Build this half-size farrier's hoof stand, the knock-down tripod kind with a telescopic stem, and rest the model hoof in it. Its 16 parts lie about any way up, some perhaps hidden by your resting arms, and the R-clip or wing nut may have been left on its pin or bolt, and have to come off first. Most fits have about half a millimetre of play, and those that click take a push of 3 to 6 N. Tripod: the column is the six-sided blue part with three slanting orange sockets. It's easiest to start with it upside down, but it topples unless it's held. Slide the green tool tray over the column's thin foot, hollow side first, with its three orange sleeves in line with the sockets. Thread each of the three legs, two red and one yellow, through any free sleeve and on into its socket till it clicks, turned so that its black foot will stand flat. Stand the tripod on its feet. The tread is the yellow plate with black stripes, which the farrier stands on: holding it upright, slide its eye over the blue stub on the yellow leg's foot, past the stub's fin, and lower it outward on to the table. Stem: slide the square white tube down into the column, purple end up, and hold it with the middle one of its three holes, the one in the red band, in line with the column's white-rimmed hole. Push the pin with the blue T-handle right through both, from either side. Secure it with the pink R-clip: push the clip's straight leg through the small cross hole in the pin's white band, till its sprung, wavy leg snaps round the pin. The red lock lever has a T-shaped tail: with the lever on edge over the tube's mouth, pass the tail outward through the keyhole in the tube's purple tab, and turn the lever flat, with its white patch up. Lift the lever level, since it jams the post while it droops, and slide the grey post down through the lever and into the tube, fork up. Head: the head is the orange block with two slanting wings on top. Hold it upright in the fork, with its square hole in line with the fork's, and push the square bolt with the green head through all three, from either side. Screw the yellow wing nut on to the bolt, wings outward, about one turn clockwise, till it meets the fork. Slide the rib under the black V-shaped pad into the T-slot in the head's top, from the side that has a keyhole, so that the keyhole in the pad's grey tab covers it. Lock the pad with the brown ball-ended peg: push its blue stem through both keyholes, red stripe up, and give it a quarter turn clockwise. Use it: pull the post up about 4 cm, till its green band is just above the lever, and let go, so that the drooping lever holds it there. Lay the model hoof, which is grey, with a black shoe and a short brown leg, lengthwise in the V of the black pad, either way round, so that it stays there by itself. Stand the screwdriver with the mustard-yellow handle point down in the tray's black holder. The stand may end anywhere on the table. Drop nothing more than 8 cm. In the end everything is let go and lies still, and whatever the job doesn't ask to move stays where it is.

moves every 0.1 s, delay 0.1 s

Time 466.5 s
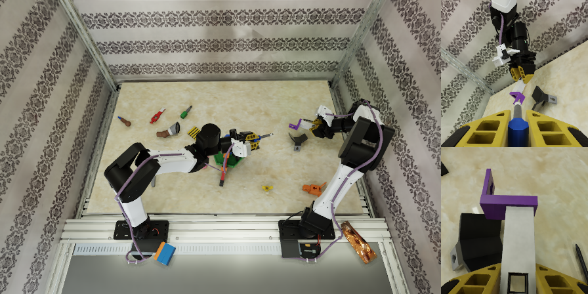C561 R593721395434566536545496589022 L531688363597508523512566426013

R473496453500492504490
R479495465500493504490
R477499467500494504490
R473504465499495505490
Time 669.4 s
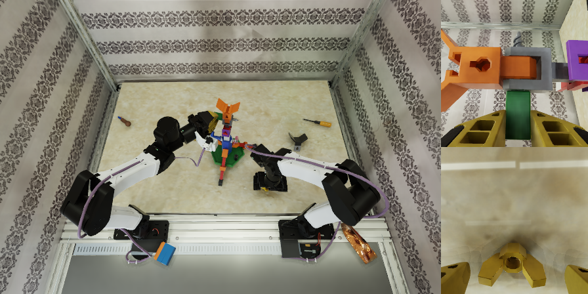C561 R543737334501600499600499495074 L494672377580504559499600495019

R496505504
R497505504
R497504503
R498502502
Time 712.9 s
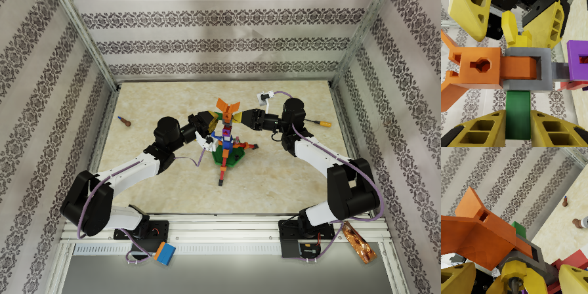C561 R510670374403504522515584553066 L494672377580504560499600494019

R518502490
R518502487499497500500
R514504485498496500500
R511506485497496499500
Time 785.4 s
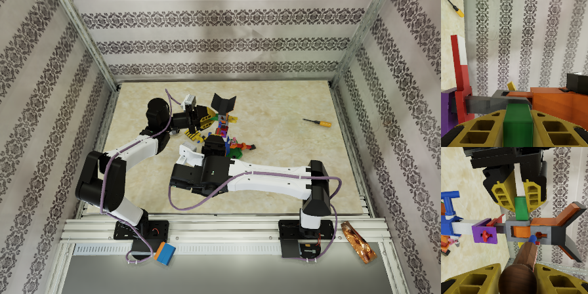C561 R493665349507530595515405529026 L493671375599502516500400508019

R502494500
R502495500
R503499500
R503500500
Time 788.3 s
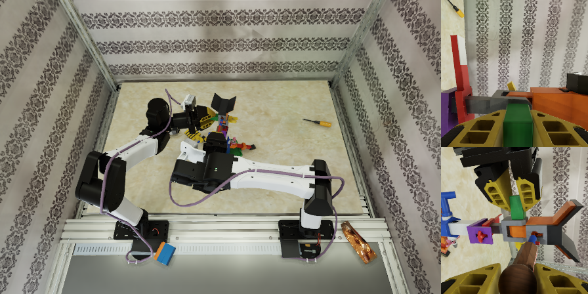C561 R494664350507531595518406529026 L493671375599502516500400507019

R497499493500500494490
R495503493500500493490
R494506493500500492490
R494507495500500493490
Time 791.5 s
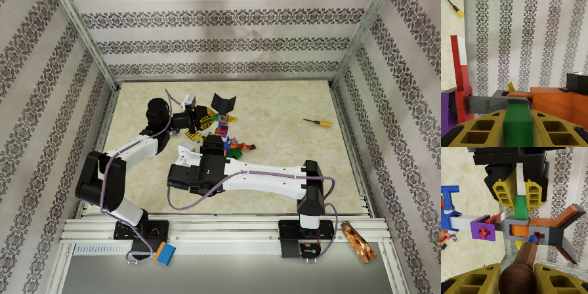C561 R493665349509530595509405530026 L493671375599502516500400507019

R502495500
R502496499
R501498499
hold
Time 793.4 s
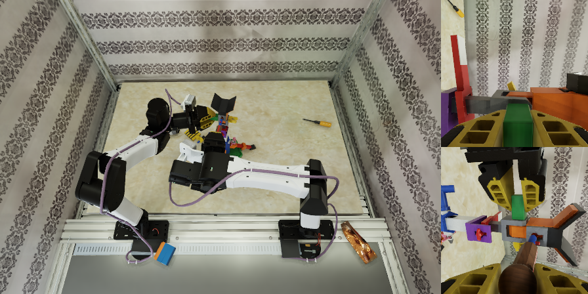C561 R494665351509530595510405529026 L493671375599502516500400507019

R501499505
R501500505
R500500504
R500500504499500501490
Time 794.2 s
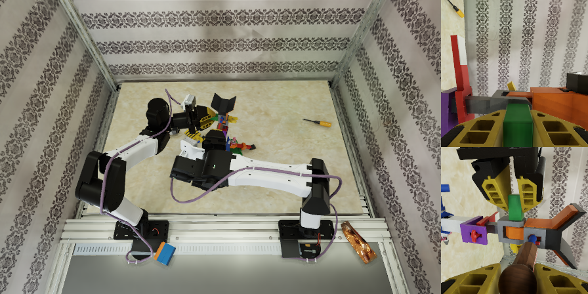C561 R494664352510530595510405529026 L493671375599502516500400507019

hold
hold
hold
hold
hold
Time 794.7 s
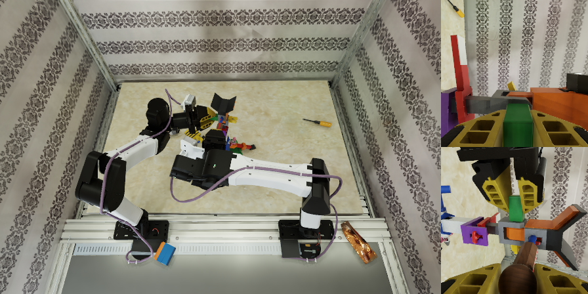C561 R494664353509530595510405529026 L493671375599502516500400507019

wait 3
R501500501
hold
R500500503500501499490
R500501504499502499490
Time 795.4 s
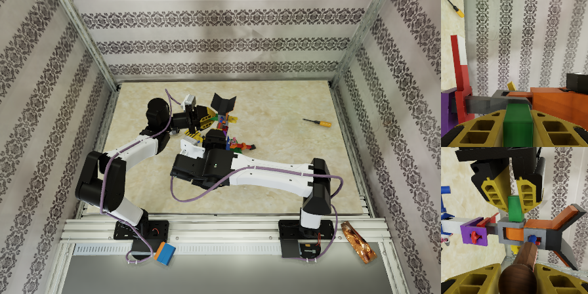C561 R494664353509531595511405530026 L493671375599502516500400507019

R500501505
R499500506
R498501506
R499501507
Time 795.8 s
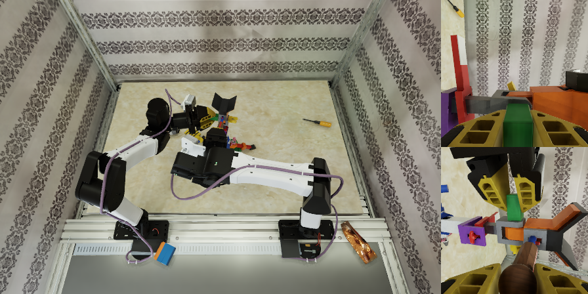C561 R495664354510531595512405530026 L493671375599502516500400507019

R499501508
R499501508
R500501507
R500501506
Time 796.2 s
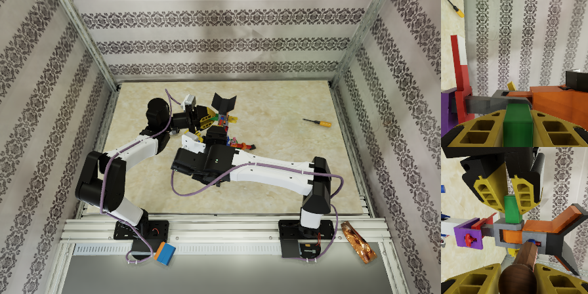C561 R495664356511532594512405530026 L493671375599502516500400507019

R500501506
R500501506
R500501505
R500501505
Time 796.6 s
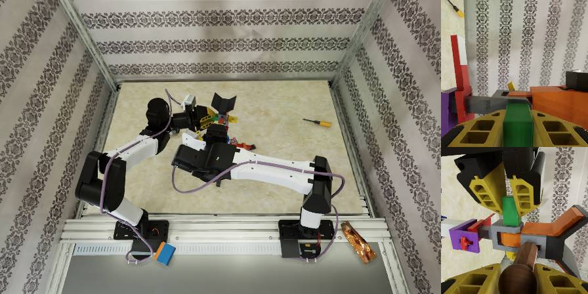C561 R495664358511531594511405530026 L493671375599502516500400507019

R500501504
R500501503
R500501503
R500501502
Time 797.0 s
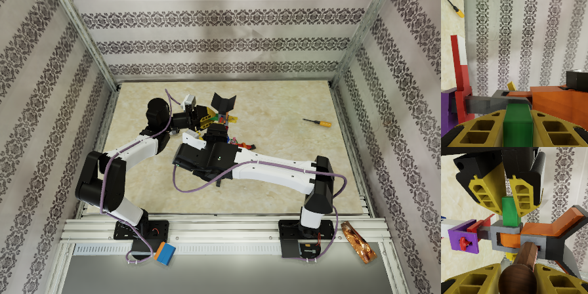C561 R495664358510532594510405531026 L493671375599502516500400508019

R500501502
R500501502
R500501502
R500501502
hold
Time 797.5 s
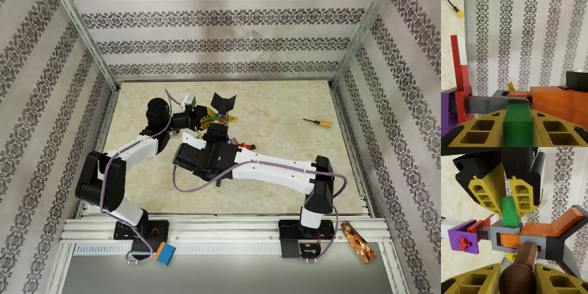C561 R495664358510532594510405531026 L493671375599502516500400508019

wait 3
R500500501
R500500502499500499490
R500499503497500499490
R501498503496499499490
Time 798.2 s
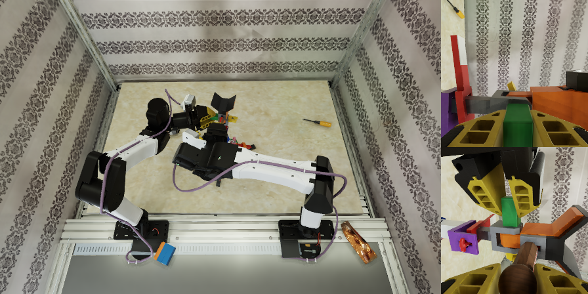C561 R495665359510532594511405531026 L493671376599502516500400508019

R500498503496499500490
R500498501497499499490
hold
hold
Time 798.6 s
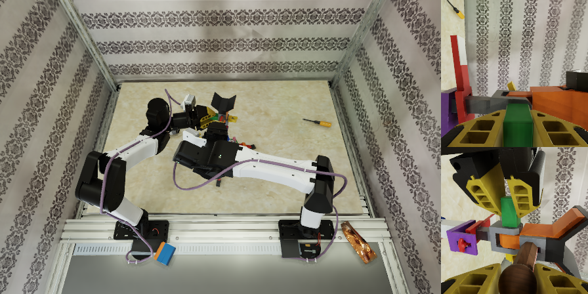C561 R496664359510533594511406532026 L493671376599502517500400508019

hold
hold
hold
hold
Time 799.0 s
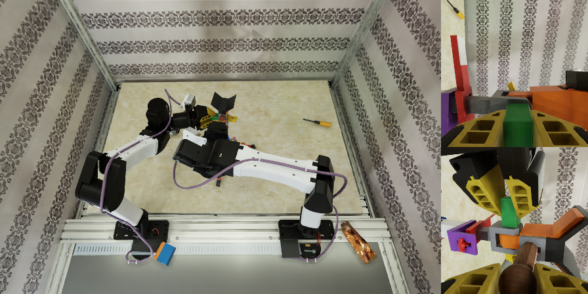C561 R496664360510535593511406533026 L493671376599502517500400508019

hold
hold
hold
hold
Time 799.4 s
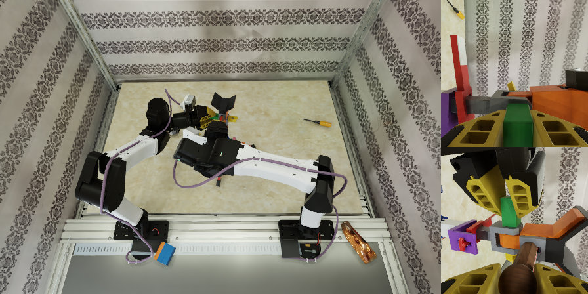C561 R496664360509536593511407535026 L493671376599502517500400508019

R500500500501501502490
R500500500502501504490
R500500500503502513490
R500500501504503521490
R499500501505504532490
R499499501506504538490
R499499501507504543490
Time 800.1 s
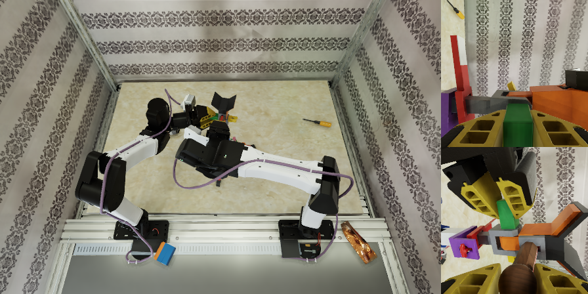C561 R496664360506534594525408531026 L493671376599502517500400508019

R498498501507505545490
R497498502507505545490
R497498502508506545490
R498498502508506546490
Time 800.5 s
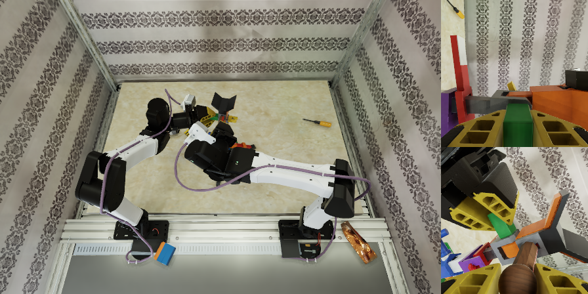C561 R495663360497528596558422524026 L493671376599502516500400507019

R498499502508506546490
R498498502509506547490
R498498502509506547490
R498498501509506547490
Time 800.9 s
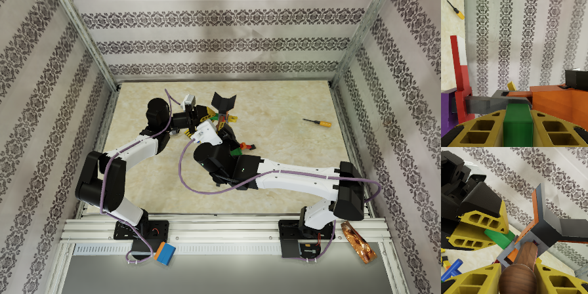C561 R495663360493519598584448516026 L493671376599502517500400508019

R499498500508506547490
R499498500508505545490
R499498499507504542490
R499499499506503534490
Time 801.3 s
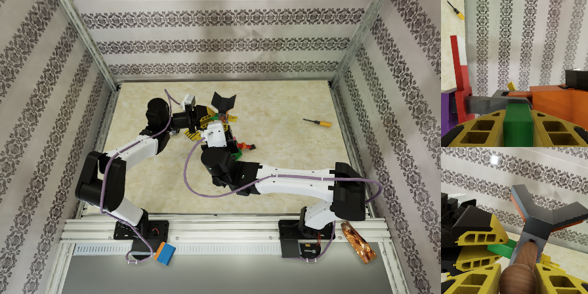C561 R495662360494509599598481508026 L493671376599502517500400508019

R499499499505502527490
R499499499504501520490
R499499499503501515490
R499500499502500511490
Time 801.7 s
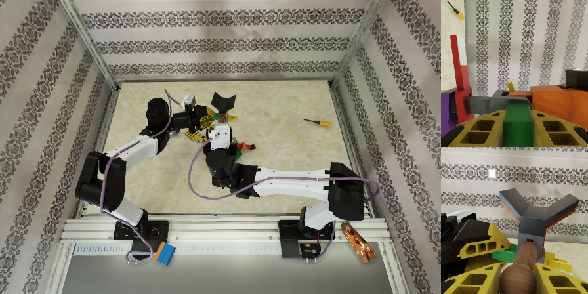C561 R495662360495504600600499505026 L493671376599502517500400508019

R499500499502500510490
R499500499502500509490
R499500499502500509490
R499500499501500507490
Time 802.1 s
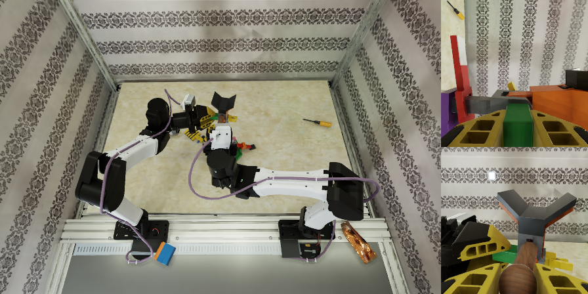C561 R495662360495503600600503504026 L493671376599502517500400508019

R498500499501499505490
R498500499500499503490
hold
hold
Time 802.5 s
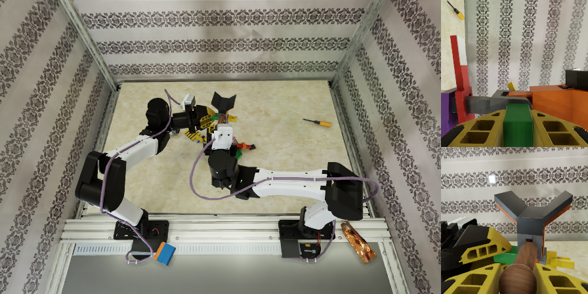C561 R495661360496502600600508504026 L493671376599502517500400508019

hold
hold
R498500499500499499531
R499500499500499499531
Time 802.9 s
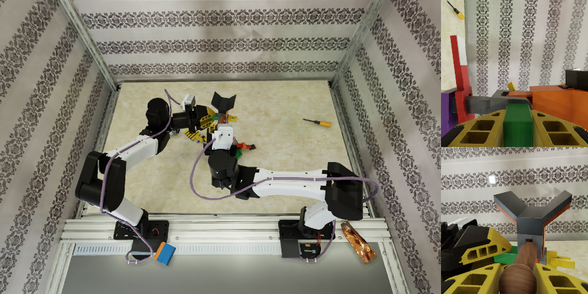C561 R495661360496502600599509504028 L493671376599502517500400508019

R499500499500499499526
L499500504498498499490
L499500505498497499490
L499500505498497499490
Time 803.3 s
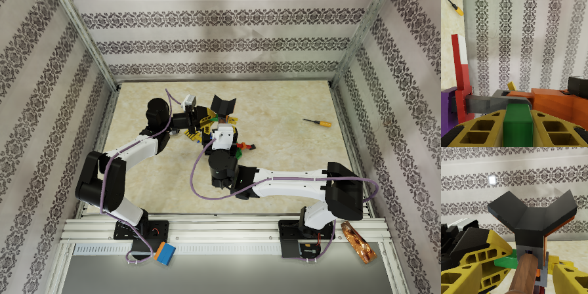C561 R495661360496502600599510504056 L493671374599502514501400506019

L499500505498497499490
R500501495 L499500505498497500490
R500501490 L499500505498497500490
R501501479 L499500505498497500490
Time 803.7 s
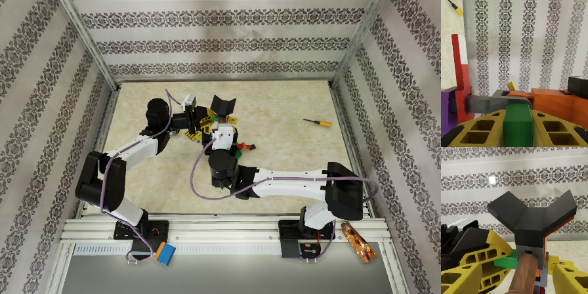C561 R495661360496502600599510504056 L493671374599501514500400506019

R502501472 L500500504498497500490
R505501473 L500500504
R510499479 L500500503
R513496483500504500500
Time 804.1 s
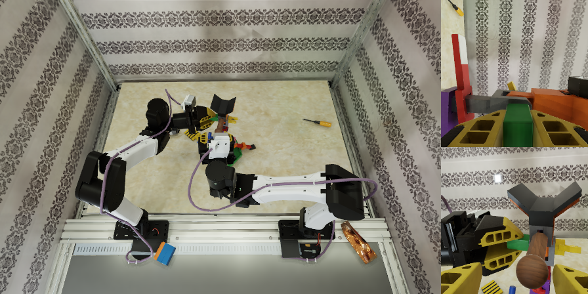C561 R492663353492502600599508508056 L493671375599501515500400508019

R513496488500504500500 L500499501
R511497492500503500500 L500498501
R511498496 L500495501
R510499497 L501492501
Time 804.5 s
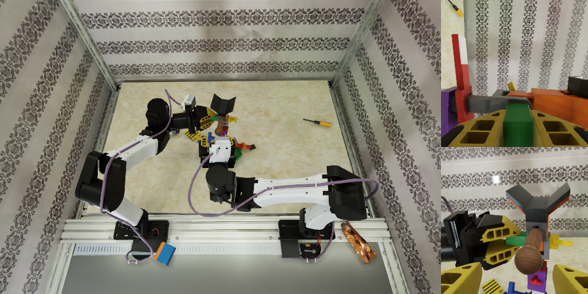C561 R493662350494502600599509506056 L493671375599501516500400508019

R509498497 L501489501501500501490
R509498497 L501486501
R507498498 L501485500
R504500499 L501483500503500501490
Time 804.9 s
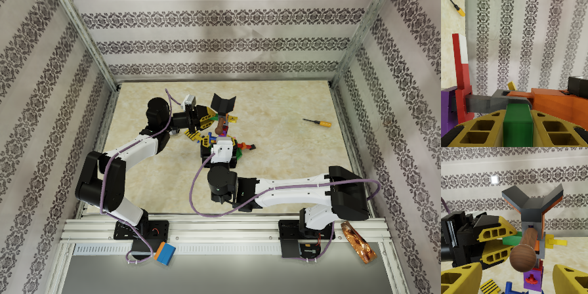C561 R495661349495501600599510505056 L493671375599502516501400510019

R501502499 L501480499504500501490
R500503499 L501479499504500501490
L500479499504500500490
L500479499504500500490
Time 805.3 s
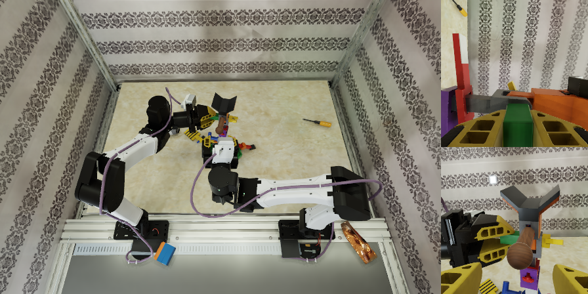C561 R496661349495502600600509504056 L493671376599504516502401510019

L500480499504500499490
L500480499505500499490
L500480498505500499490
L500480498505500499490
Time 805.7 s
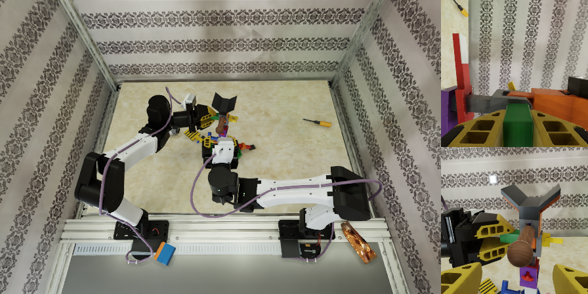C561 R496661349495502600600508504056 L493671376599505516503401511019

L500480498505500499490
L500481498505501498490
L500484499505501498490
L500492500504501498490
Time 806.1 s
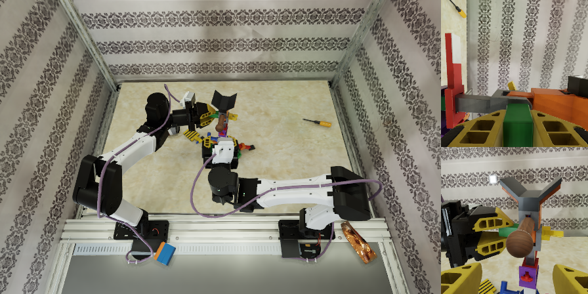C561 R496661349495502600600508504056 L493667376598504517503400509019

hold
L501506501
L501507501
L501507501
